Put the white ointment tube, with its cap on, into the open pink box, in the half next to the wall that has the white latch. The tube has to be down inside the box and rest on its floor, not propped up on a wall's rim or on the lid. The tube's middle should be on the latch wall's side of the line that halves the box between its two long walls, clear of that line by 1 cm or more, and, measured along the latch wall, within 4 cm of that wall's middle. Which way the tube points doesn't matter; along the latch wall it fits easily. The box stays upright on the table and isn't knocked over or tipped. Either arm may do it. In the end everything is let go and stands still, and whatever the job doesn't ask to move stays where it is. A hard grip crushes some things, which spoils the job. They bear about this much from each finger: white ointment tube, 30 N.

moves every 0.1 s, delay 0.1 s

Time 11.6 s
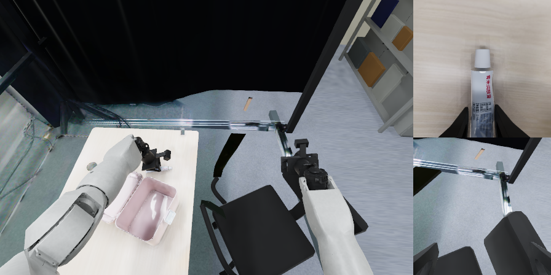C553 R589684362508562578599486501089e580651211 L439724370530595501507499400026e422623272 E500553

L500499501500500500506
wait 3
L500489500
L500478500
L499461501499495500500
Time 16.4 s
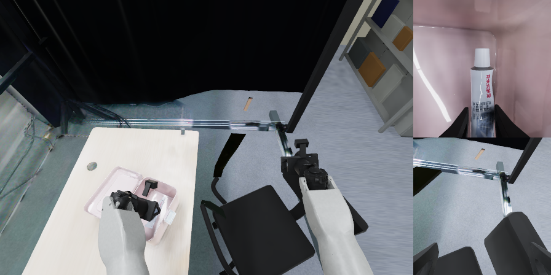C553 R589684362508562578599486501089e580651211 L448708314535592518589473464026e475651206 E500553

L498520500
L500515500
L502511502
L503509503e495500501
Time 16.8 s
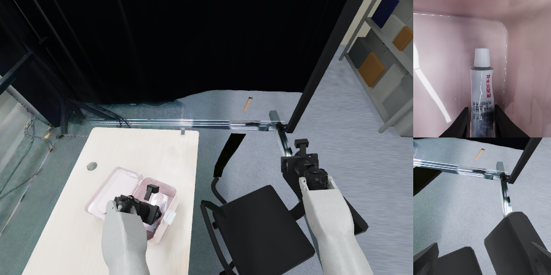C553 R589684362508562578599486501089e580651211 L447716313534593517589474464026e474651206 E500553

L501508503e493501500
L500507501
L497506500
L499506500
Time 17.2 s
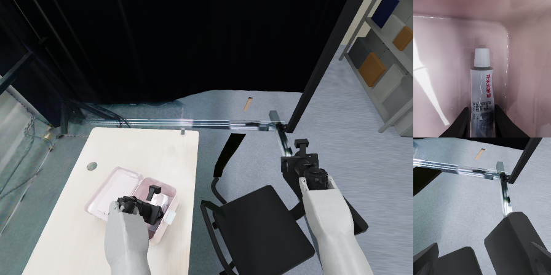C553 R589684362508562578599486501089e580651211 L449719313535592517589473464026e473651206 E500553

L499507501
L500504501
L500500502
L500499503
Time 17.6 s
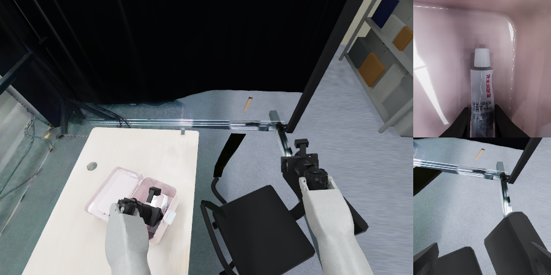C553 R589684362508562578599486501089e580651211 L448722313534592517589473464026e473651207 E500553

L500499502
L500498503
L500498502
L500499502
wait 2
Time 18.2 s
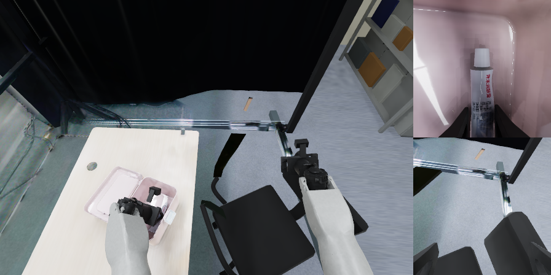C553 R589684362508562578599486501089e580651211 L448722313535592517589473464026e473651207 E500553

hold
L499500500500500500517
L500500500500500500517
L500500500500500500511
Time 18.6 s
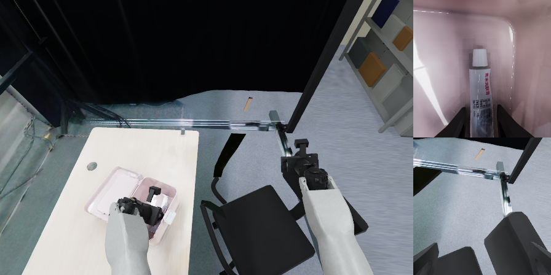C553 R589684362508562578599486501089e580651211 L448722313535592517589473464036e473651207 E500553

hold
hold
hold
hold
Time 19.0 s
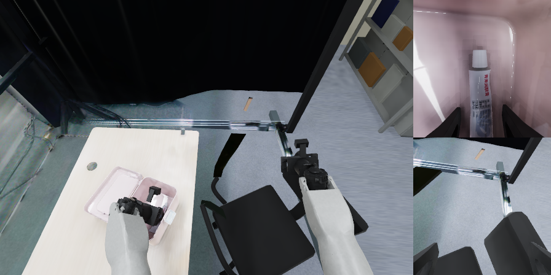C553 R589684362508562578599486501089e580651211 L448722313535592517589473464041e473651207 E500553

L500489500
L500477500
L500462499
L498454499
L496449496
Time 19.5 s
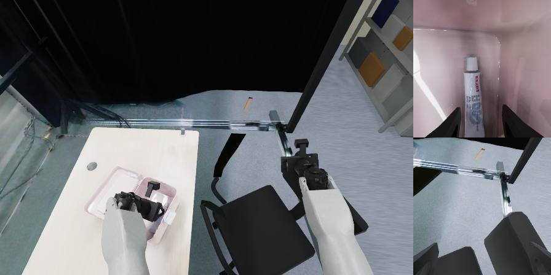C553 R589684362508562578599486501089e580651211 L449710315536592518589473463041e471651206 E500553

L495446496
L496446497
L496448498
L500470501
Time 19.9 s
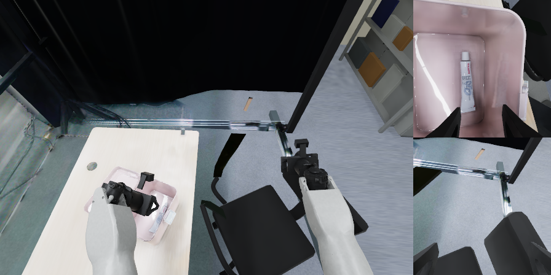C553 R589684362508562578599486501089e580651211 L447690313534593517589474464041e465651203 E500553

Re500502500 L505486502e504502502
R499498500e500507500 L503497500e502507500
Re500508500 L502501499e501508498
R500504500 L502501499e500507498
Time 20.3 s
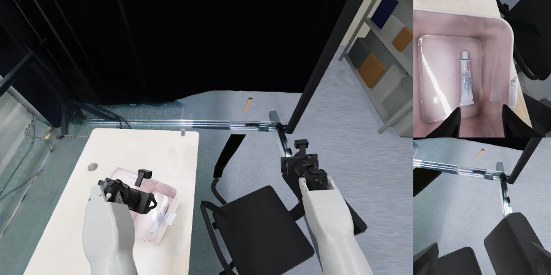C553 R591686359509562578599486500089e581653208 L449687311534592517589474463041e468653202 E500553

R500503500e500506500 L501501499e500506498
Re501506500 Le500506498
Re500506500 Le500506498
Re500506500 Le500506498
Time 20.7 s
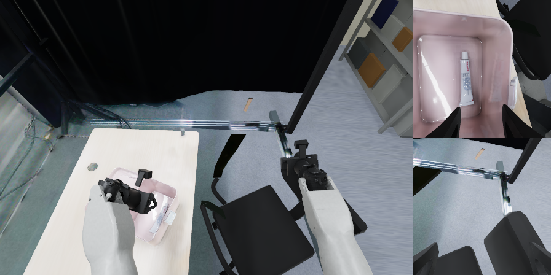C553 R591687359509562578599486500089e581653208 L449687311534592517589474463041e468653202 E500553

Re500506500 Le500506499
Re500506500 Le500506499
Re500506500 Le500506499
Re501506500 Le500506499
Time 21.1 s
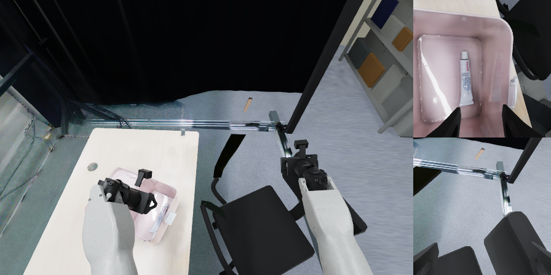C553 R591687359509562578599486500089e581653208 L449687311534592517589474463041e468653202 E500553

Re501506500 Le500506499
Re501506500 Le500506499
Re501506500 Le500506499
Re501506500 Le500506499
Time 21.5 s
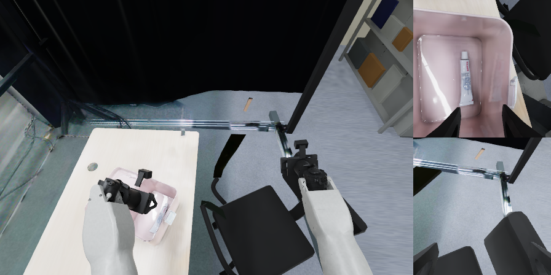C553 R591687359509562578599486500089e581653208 L449687311534592517589474463041e468653202 E500553

Re501506500 Le500506499
Re501506500 Le500506499
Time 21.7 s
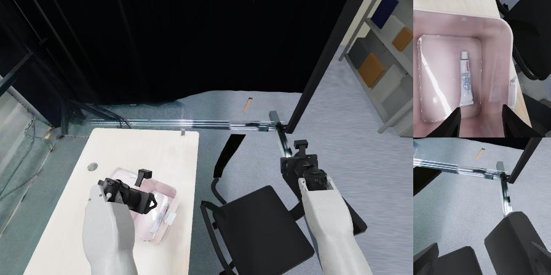C553 R591687359509562578599486500089e581653208 L449687311534592517589474463041e468653202 E500553

done
